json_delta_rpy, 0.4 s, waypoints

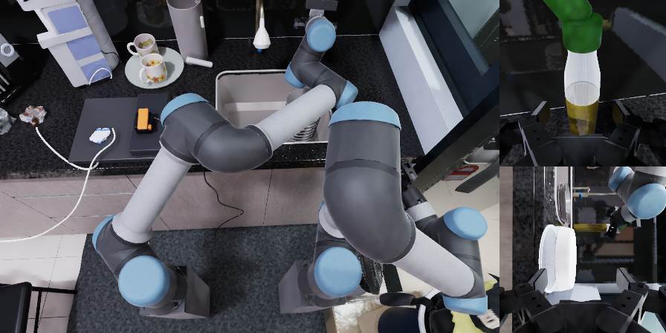R 305 -449 59, 97 26 -1, 1 0 100, 83. L 817 -282 171, 87 -15 -47, -17 -99 0, 75. Camera -112 -9 835, 48 -3 -88, -4 -100 1

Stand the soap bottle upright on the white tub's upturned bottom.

{"right": {"position": {"x": 30.7, "y": 8.2, "z": 19.5}, "rotation": {"roll": 0.1, "pitch": -1.1, "yaw": 0.3}, "grip": 1.00}, "left": {"position": {"x": 13.8, "y": -4.1, "z": -5.3}, "rotation": {"roll": 0.0, "pitch": 0.2, "yaw": -0.3}, "grip": 0.80}}
